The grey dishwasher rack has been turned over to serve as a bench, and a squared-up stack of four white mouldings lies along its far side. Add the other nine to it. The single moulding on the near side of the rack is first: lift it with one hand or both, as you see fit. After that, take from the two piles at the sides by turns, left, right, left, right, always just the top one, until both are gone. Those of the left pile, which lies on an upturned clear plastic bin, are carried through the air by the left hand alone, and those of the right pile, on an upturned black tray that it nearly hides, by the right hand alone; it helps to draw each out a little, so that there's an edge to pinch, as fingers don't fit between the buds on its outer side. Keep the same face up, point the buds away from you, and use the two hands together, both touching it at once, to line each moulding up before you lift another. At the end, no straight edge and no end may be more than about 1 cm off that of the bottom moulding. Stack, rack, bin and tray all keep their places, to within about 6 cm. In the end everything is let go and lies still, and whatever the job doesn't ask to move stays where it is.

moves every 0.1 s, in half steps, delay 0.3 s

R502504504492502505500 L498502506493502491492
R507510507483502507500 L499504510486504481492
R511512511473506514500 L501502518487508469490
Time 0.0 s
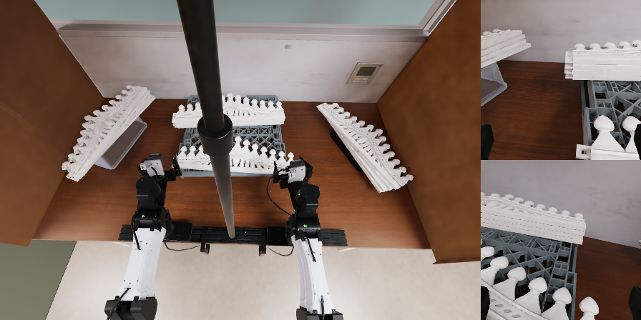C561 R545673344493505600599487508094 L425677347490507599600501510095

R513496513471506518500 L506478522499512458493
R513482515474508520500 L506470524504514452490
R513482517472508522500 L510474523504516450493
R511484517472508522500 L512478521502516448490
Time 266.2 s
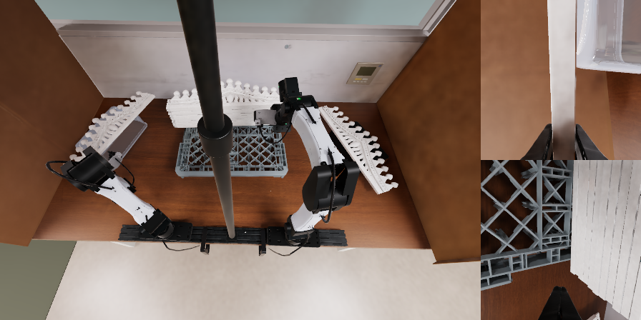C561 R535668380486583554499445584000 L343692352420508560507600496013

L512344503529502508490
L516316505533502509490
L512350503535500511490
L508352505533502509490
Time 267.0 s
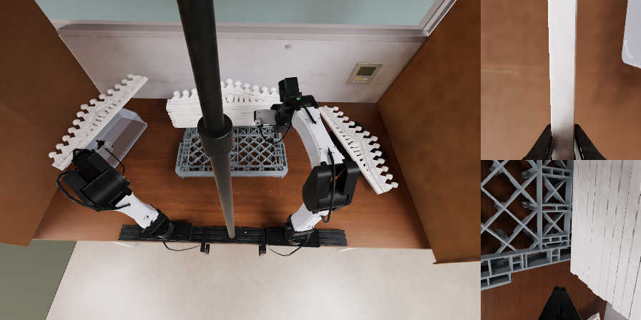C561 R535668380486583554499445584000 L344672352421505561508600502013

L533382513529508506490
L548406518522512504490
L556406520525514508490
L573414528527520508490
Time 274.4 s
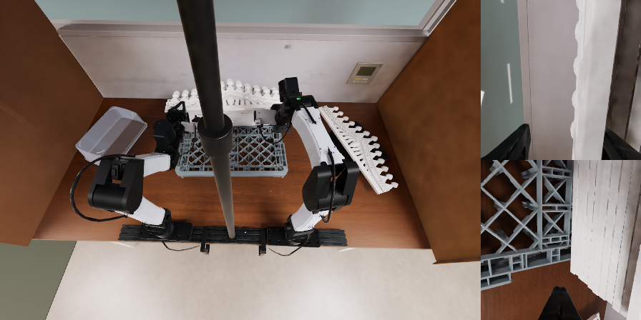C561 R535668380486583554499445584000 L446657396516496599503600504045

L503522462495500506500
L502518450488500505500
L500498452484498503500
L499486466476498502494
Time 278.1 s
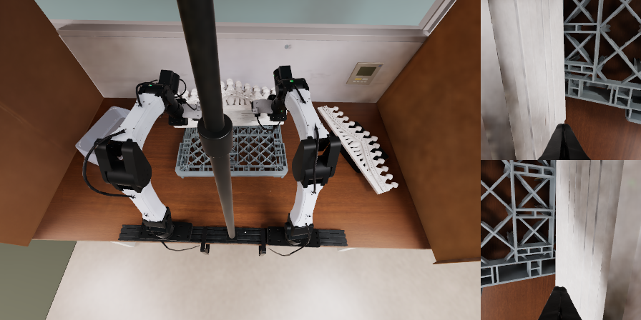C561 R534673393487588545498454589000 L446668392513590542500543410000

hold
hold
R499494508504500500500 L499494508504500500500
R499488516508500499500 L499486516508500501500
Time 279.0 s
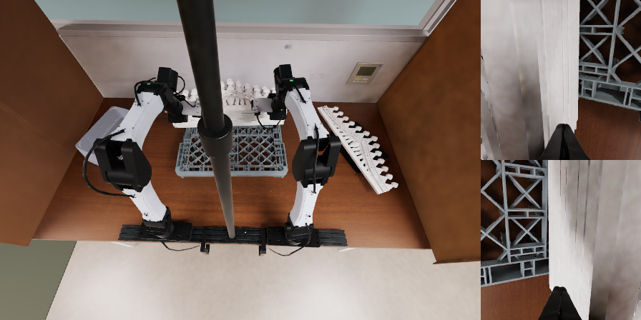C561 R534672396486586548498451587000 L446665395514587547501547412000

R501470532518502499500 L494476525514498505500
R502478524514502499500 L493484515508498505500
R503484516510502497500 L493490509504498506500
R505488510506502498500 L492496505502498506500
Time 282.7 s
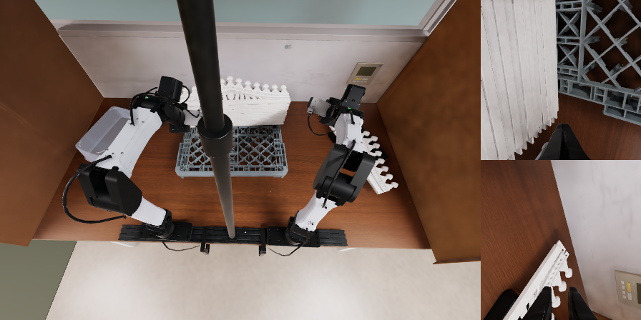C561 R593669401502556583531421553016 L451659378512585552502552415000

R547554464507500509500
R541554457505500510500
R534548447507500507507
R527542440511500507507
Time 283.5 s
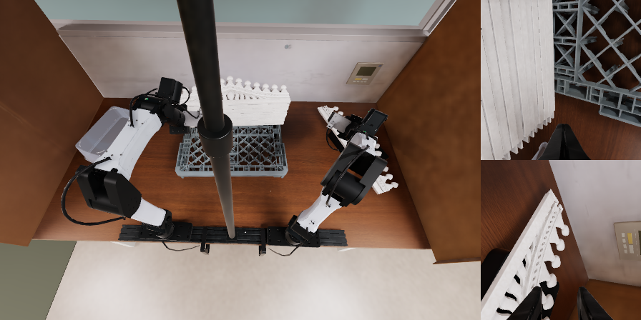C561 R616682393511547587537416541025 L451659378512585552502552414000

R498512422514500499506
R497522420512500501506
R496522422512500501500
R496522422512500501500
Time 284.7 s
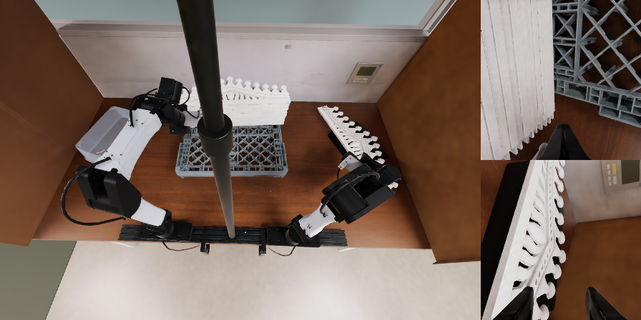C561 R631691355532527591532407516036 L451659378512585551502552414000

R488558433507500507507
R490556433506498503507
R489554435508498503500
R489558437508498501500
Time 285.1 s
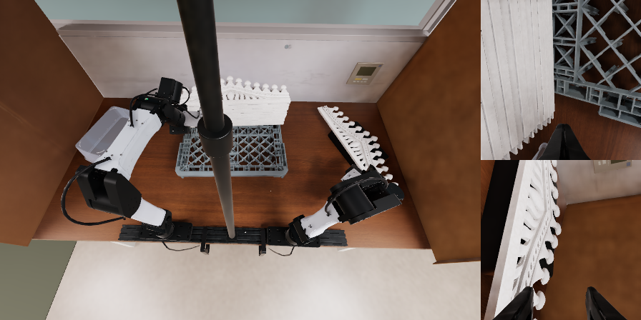C561 R635694342540519590526404508038 L451659378512585551502552414000

R489560439506500500500
R488558449506498502500
R498558478504496504500
R510556503505492508500
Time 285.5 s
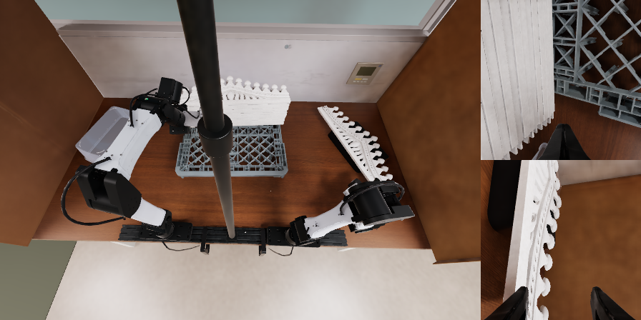C561 R640700330547512587520402503043 L451659378512585551502552414000

R526546522503492508500
R530528528502492506500
R522518526502494506500
R514514527503494508500
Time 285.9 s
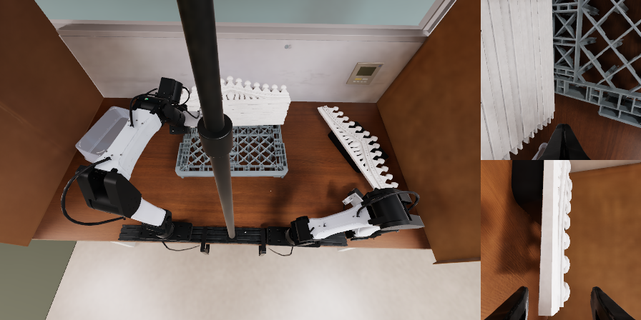C561 R644710325550510586518402501043 L451659378512585551502552414000

R512514525503496510500
R512514523503496512500
R508514523503496512500
R501514518501496512500
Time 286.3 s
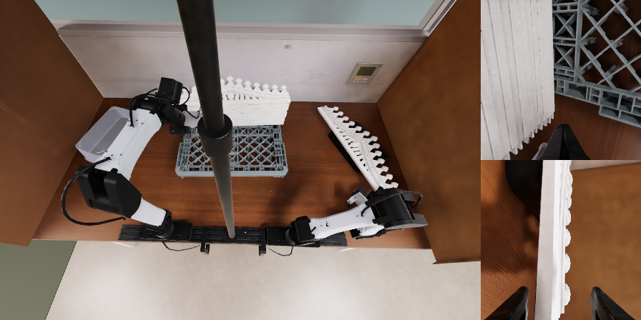C561 R649710327549508587515401501043 L451659377512585551502552414000

R501514518501496512500
R504512520501496510500
R506510522503496508500
R504512520503496510500
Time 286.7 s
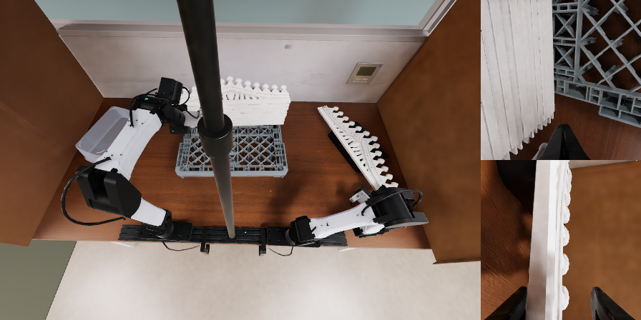C561 R652710329549509587516401501043 L451659377512585551502552414000

R497514516503496512500
R493514515503496512500
R491514513501496512500
R491514515501496510500
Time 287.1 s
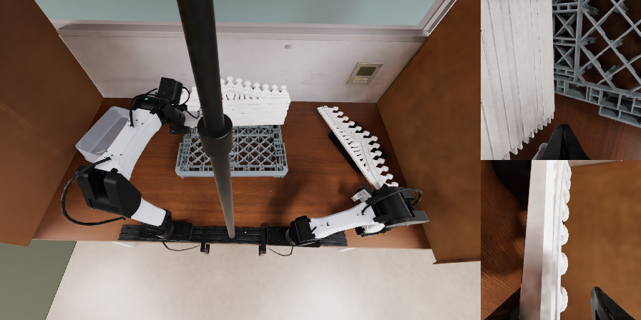C561 R654710330549508587516401501043 L451659377512585551502552414000

R491512515503494510500
R491510515503494508500
R491510509503496508500
R493508507500498506500
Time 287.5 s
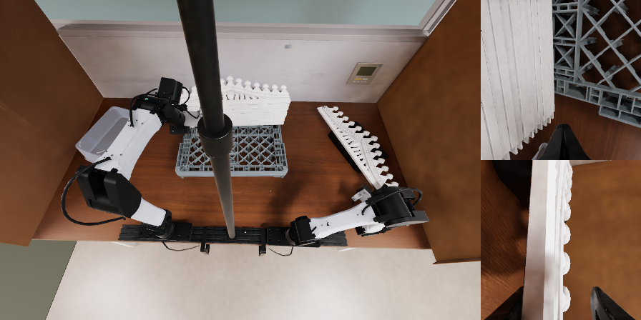C561 R654711330549509587517401501043 L451659377512585551502552414000

R494506502
R496504502
hold
hold
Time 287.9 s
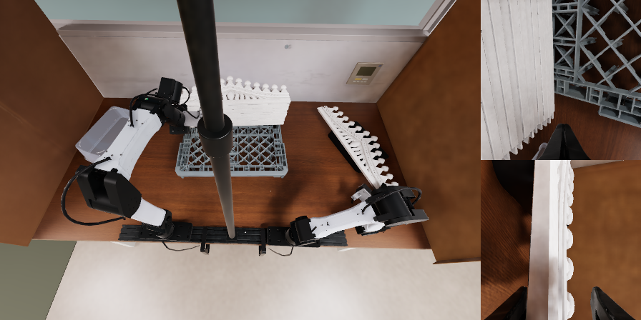C561 R654711331548510587519402500043 L451659377512585551502552414000

R498502500500498502466
R498502500500498502466
R498500500500498500485
R494502500500500500495
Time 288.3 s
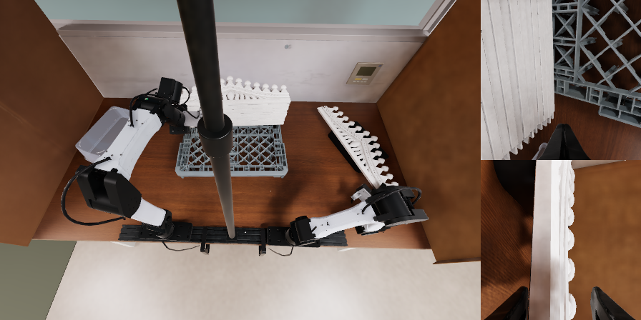C561 R653712331548510587520402500033 L451659377512585551502552414000

R494504498500500502495
R494504498500500502495
R494486498504500496490
R494464498507500489490
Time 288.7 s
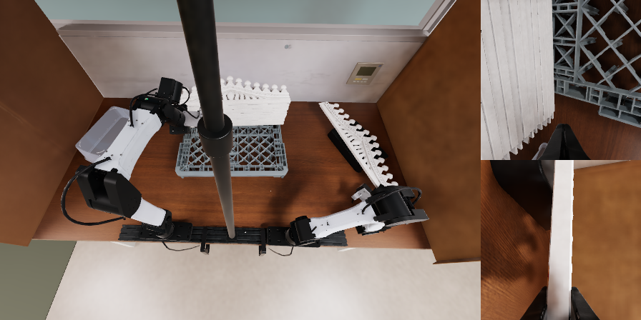C561 R654711332547509588519402500014 L451659377512585551502552414000

R494446498509500487488
R496424500511498483488
R496394502514498481489
R496362504520496478490
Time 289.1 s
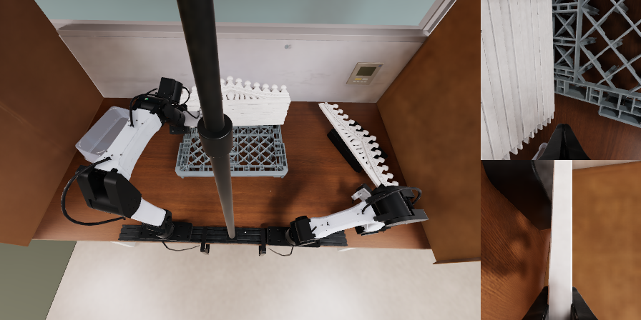C561 R654709332548506588515401499013 L451659377512585551502552414000

R495330506524494478490
R491322509527494482490
R485324509525492488490
R481328510523492492490
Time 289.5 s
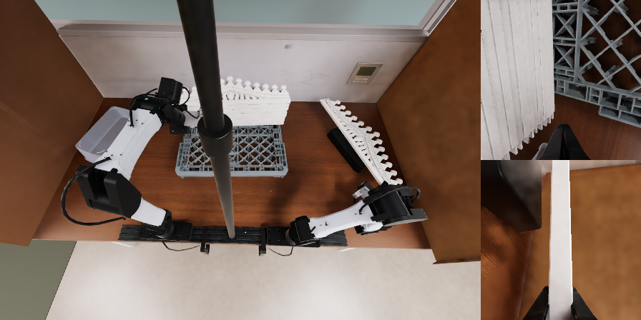C561 R653699332548499588509401494012 L451659377512585551502552414000

R481330510520492494490
R481326510519494492490
R477320514517492489490
R487354509515496485490
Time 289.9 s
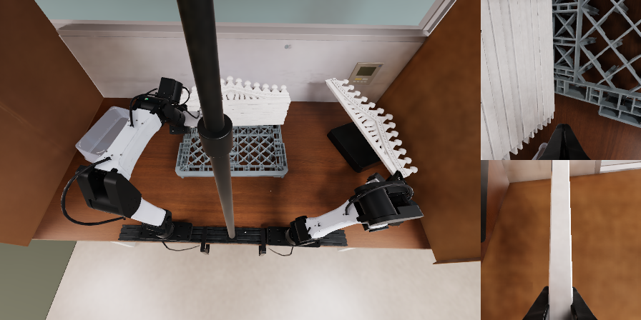C561 R651678333545489589507401485012 L451659377512585551502552414000

R481350510515494483490
R463370519513488487490
R446368528515482485490
R427384538513476483490
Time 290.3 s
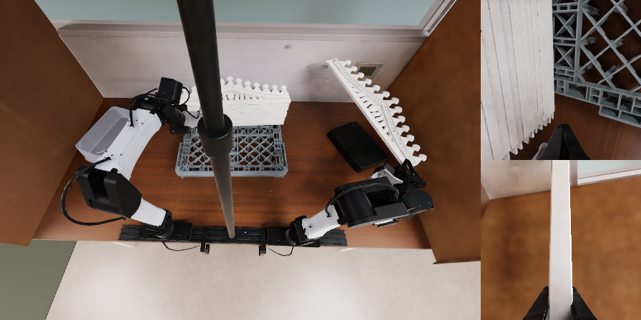C561 R648661336541486590510402480012 L451659377512585551502552414000

R419412541511472487490
R436432529509480489490
R436446527507480491490
R430452530507480491490
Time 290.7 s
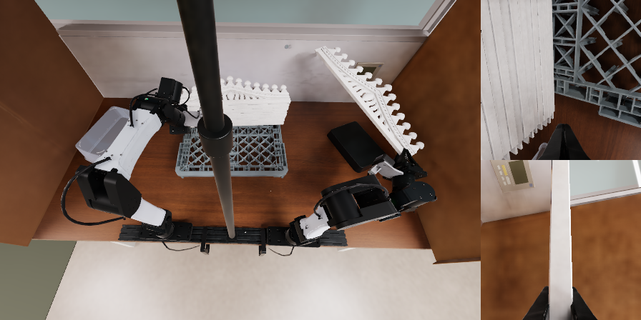C561 R639651341531483594511403478012 L451659377512585551502552414000

R426454530509480491490
R419454535509478491490
R419458535507478493490
R423458534507480493490
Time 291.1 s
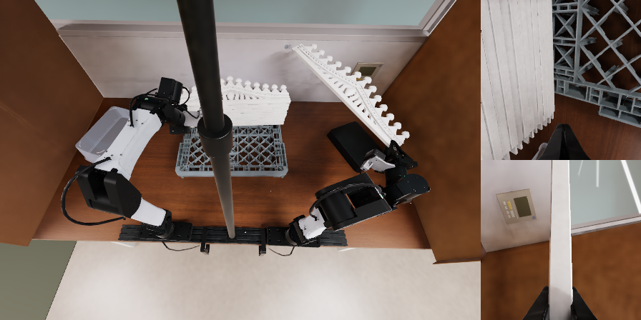C561 R627649349515481597513403479012 L451659377512585551502552414000

R425458534509480493490
R425460536510480495490
R429462536510480495490
R429460536508482495490
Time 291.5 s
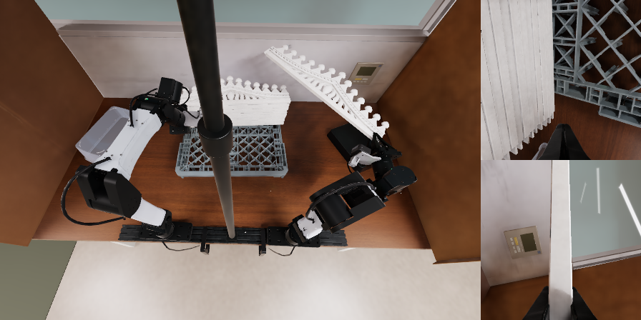C561 R616648355501481598516403482012 L451659377512585551502552414000

R429460536507482493490
R433460536507482493490
R433462538507484489490
R435462541507484487490
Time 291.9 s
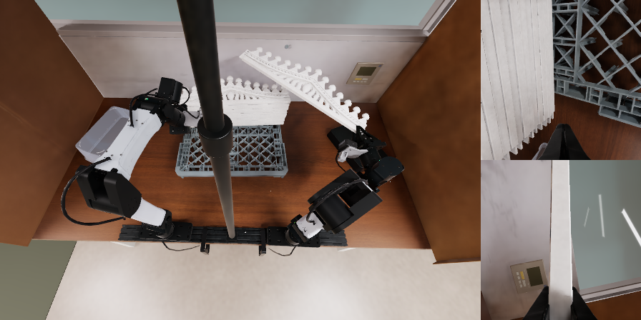C561 R603649363486482597520403485012 L451659377512585551502552414000

R439456541511484483490
R441446543512484481490
R446446549512484481490
R448452550513486483490
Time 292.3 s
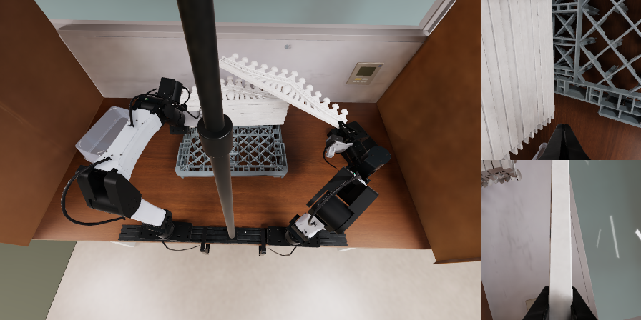C561 R589651370471485595524403492012 L451659377512585551502552414000

R448456554513486483490
R448460556511486485490
R452458556513486485490
R455458558515486485490
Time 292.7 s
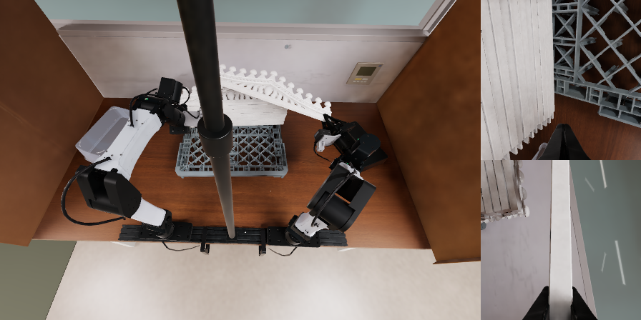C561 R577651377457487589521402496012 L451659377512585551502552414000

R453460560513486485490
R453460558513486487490
R449456558515486485490
R449456560515486487490
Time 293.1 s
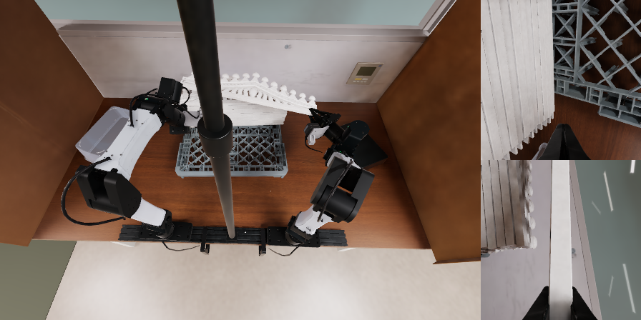C561 R566652385444490582518402501012 L451659377512585551502552414000

R449458558515486487490
R471456540515492489490
R479460534515494491490
R481460534515494491490
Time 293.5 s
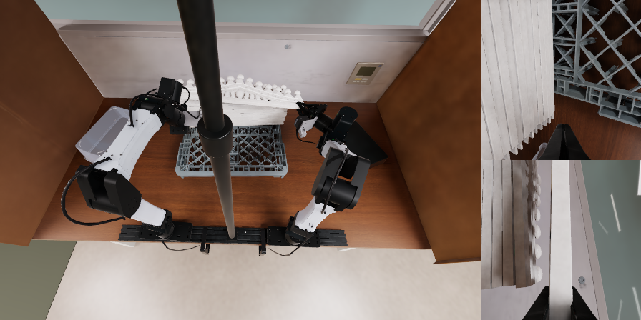C561 R554653395432494573514401505012 L451659377512585551502552414000

R475462534513492493490
R476464530513492493490
R482460524515494493490
R491456517515498493490
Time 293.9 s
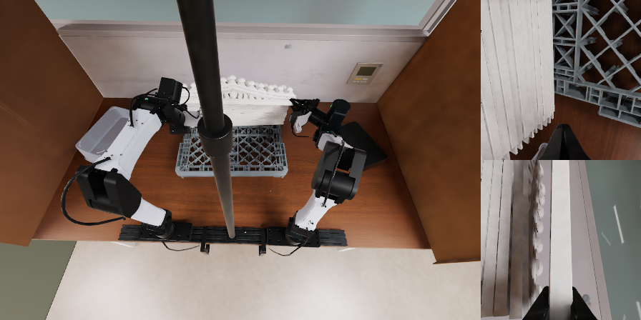C561 R550654399429495570512401505012 L451659377512585551502552414000

R497462510516500495490
R501466508514502495490
R503472508514502497490
R503476508514502497490
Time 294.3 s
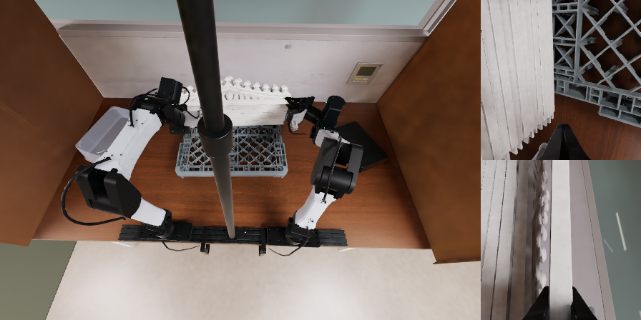C561 R547656402427496568510401506012 L451659377512585551502552414000

R502482506512502497490
R500482504510502499490
R500478502510502499490
R500480502506502500490
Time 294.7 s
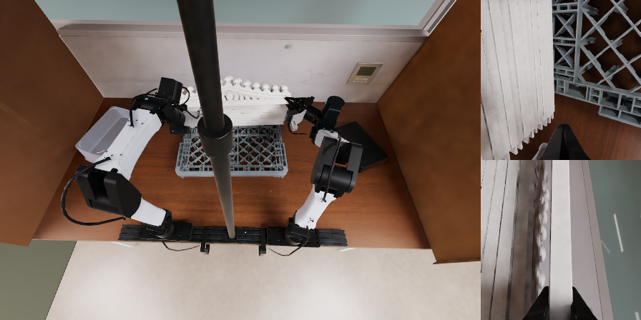C561 R547656402426496568509400504012 L451659377512585551502552414000

R500482500
R500482500
R500482500
R500482500
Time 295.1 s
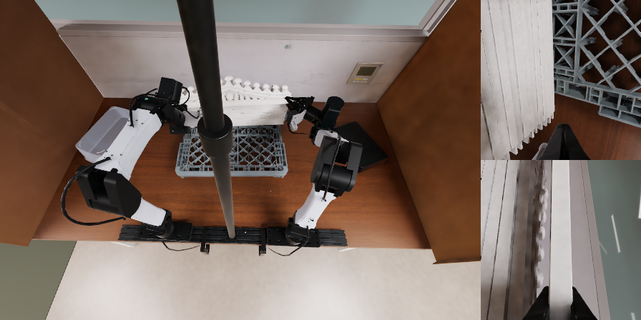C561 R547656403426495567508400501012 L451659377512585551502552414000

R500484500
R500484500
R500486500
R500486500
R502486500
R502486500
R502486500
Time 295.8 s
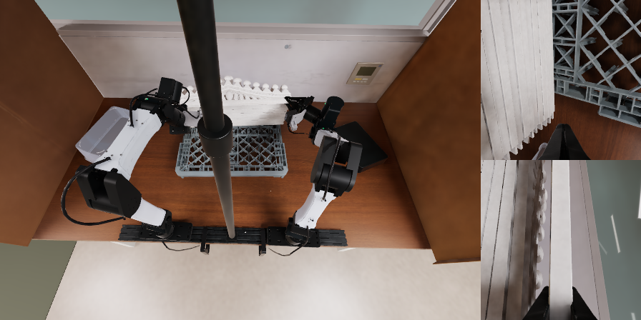C561 R546656403426494567509400502012 L451659377512585551502552414000

R502488500
R502488500
R500488500
R500488500
R500492500
R500494500
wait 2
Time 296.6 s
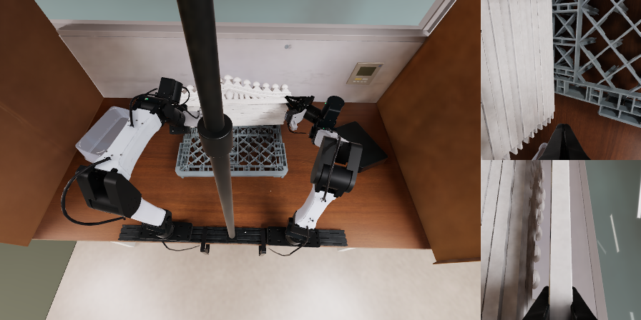C561 R547655403427494568509400501012 L451659377512585551502552414000

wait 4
R502510502500502498490
R502520502502506496490
R502528502502506496490
R502538502500506496490
R500550498496504496490
R498558496494504498490
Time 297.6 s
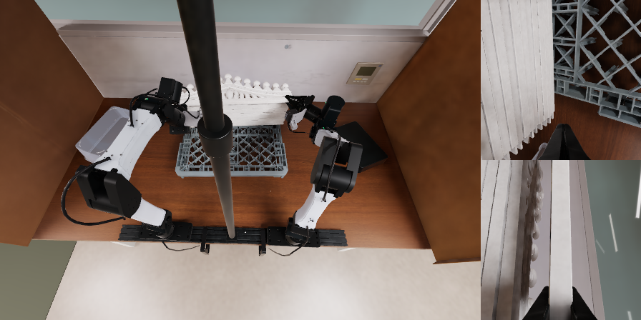C561 R547654403427493568508400499012 L451659377512585551502552414000

R498558496492502499490
R498556498490500501490
R498552498490500501535
R498552498490500501535
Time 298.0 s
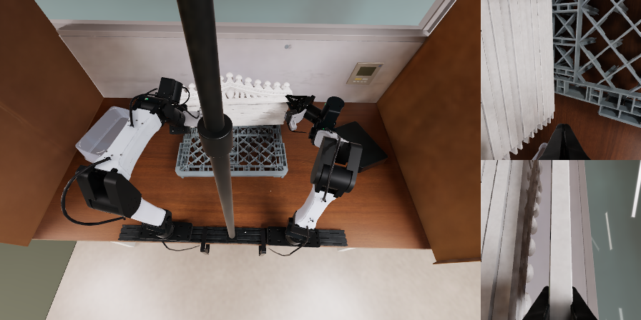C561 R547654404429492570506400495012 L451659377512585551502552414000

R498554498488500501522
R498554498488500501500
R498548498490500501500
R498540500492500501500
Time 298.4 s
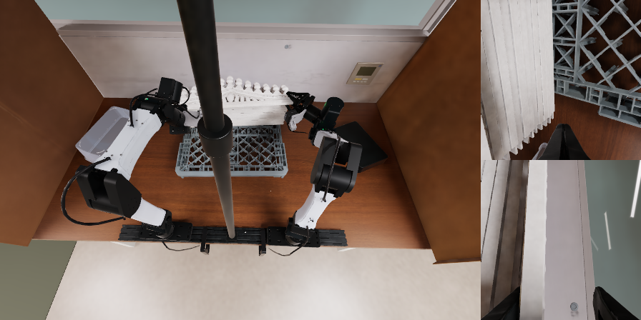C561 R547654403429492570506400495046 L451659377512585551502552414000

R499532482
R501524464
R504516446498500498500
R505492435500502496500
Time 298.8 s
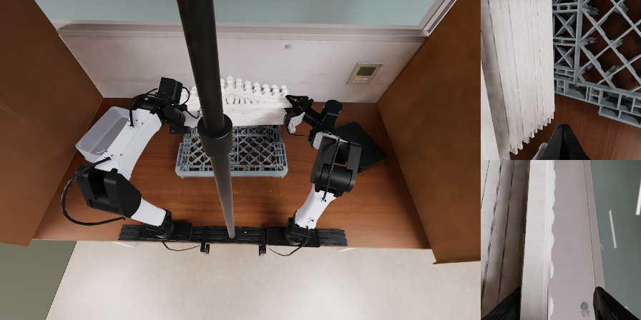C561 R547659403429494570507400499046 L451659377512585551502552414000

R502474450493508489500
R504476470483514485500
R503474486482518479493 L499504508
R506468498484522473493 L499508514496502500500
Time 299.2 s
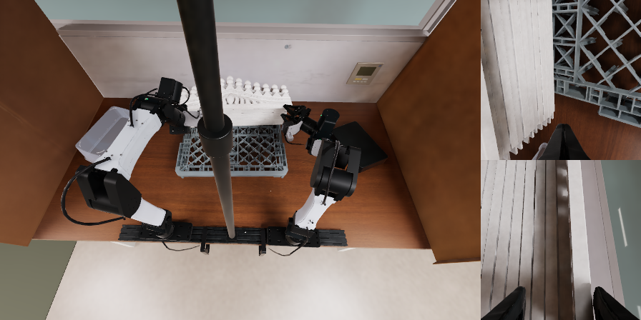C561 R545665395429500571508401507046 L451659377512585551502552414000

R502456506488522471493 L498514524492502501500
R503448510489522469500 L499522534488502499500
R507452511488522471493 L497534538484502499500
R509456511484524473495 L495536539484502499500
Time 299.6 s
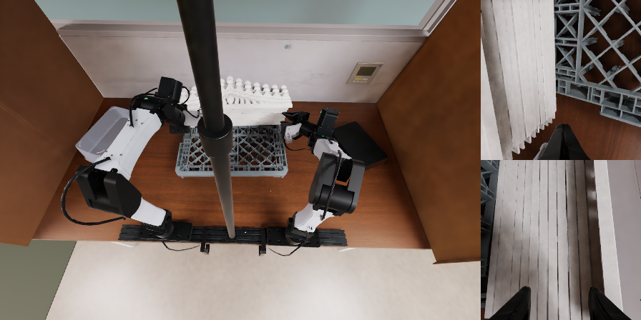C561 R544669390436522573504405532039 L451658378513585552502552415000

R509458509482524473492 L495532537486502499500
R509456509480524476494 L495530533486502499500
R511454509480524476493 L494526523490502499500
R511460511480524478495 L495522512492500499500
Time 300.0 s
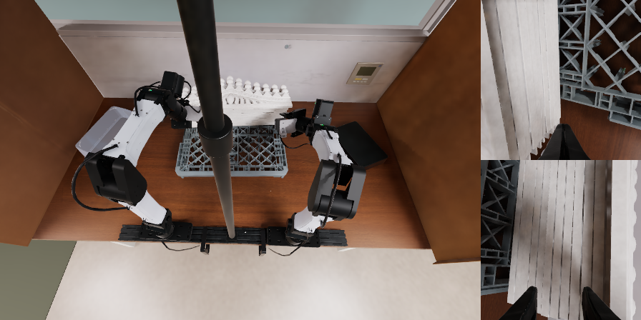C561 R543670389446544572497413550030 L452661384513587547501547412000

R509472511476526480492 L495518506494500498500
R509486513470528482494 L494516504494500498500
R509490513468530483492 L494518504494500498500
R509486513468530483495 L494518504494500498500
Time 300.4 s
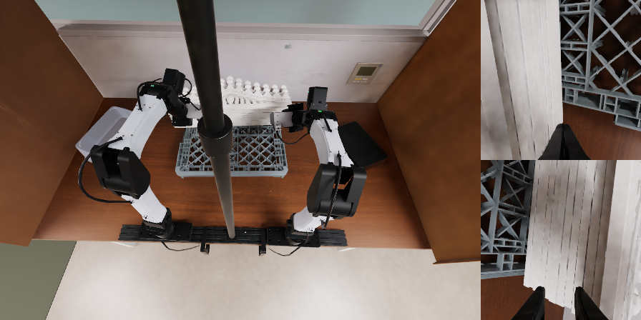C561 R542667387459561567491424564020 L452662387514589544500545411000

R509484511470530482495 L496516504
R509482513471530484500 L498510502
R509486513479526488500 L500504500
R509488517487522489500
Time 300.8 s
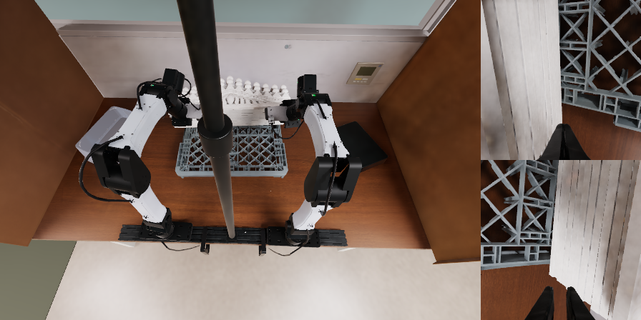C561 R542667386475581553492444582008 L451664387514589543500543410000

R508496519494516495500
R506498526500510498500
R504502524500508500500
R502498520
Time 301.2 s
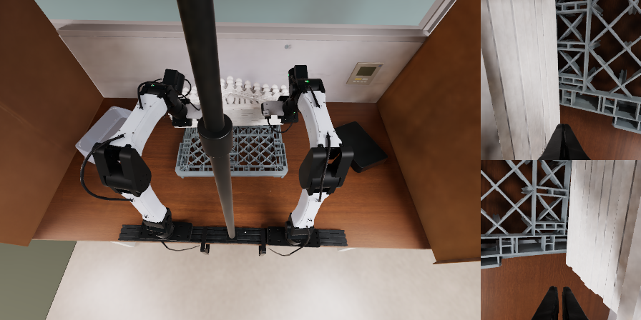C561 R542668386485588545496454589005 L451664388514590542500542409000

R500496520504504502495
R498496522504504504495
R498498524504502504500
R498500522
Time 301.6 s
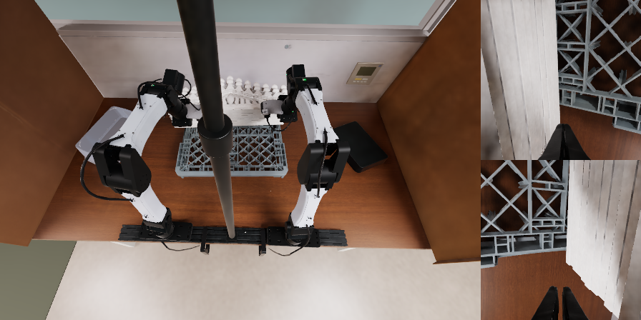C561 R543670388488589543497456590003 L451664388514590542500542409000

R498494520
R497486516506502503500
R497484514506502503500
R499484512506502503500
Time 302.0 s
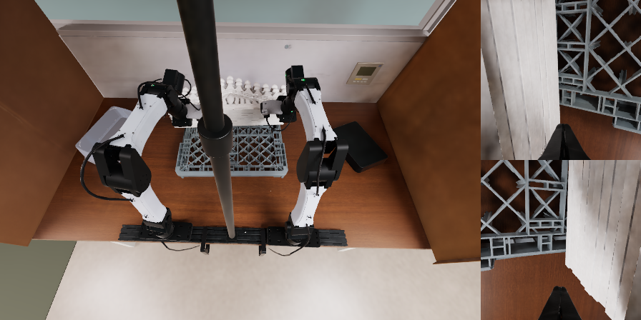C561 R543672390488590543497457590000 L451664388514590542500542409000

R499484512506502503500
R499484512504502504500
R499486510
R498492506
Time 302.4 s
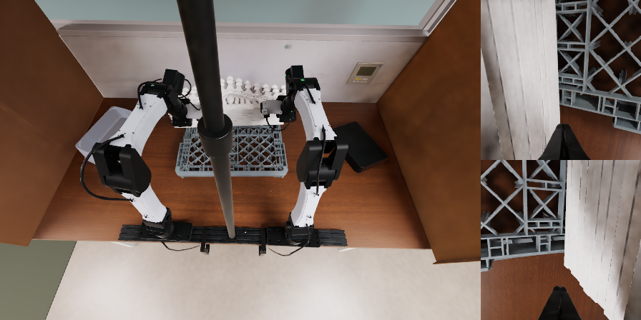C561 R543672391488589543497456590000 L451664388514590542500542409000

hold
hold
hold
hold
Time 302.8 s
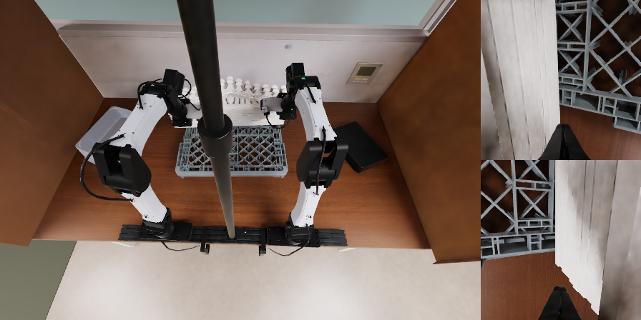C561 R543670392488588546498454589000 L451664388514590542500542409000

hold
hold
hold
hold
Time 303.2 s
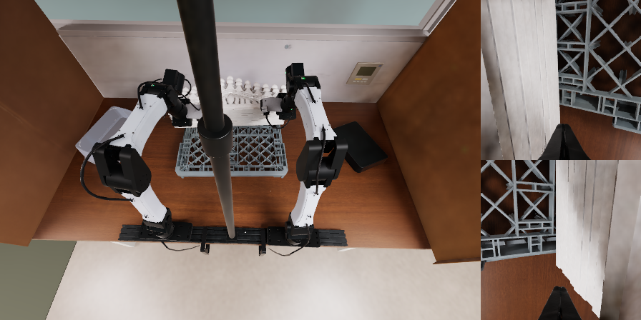C561 R542670392487588545499454589000 L451664388514590542500542409000

R501494508506500500500 L499494510504498502500
R499486518510500499500 L499490518508498501500
R498478530516500501500 L498482530514498503500
R499472536520500500500 L497478540518496503500
R499470540522500500500 L496476545520496504500
R499472538520500500500 L493478543518496505500
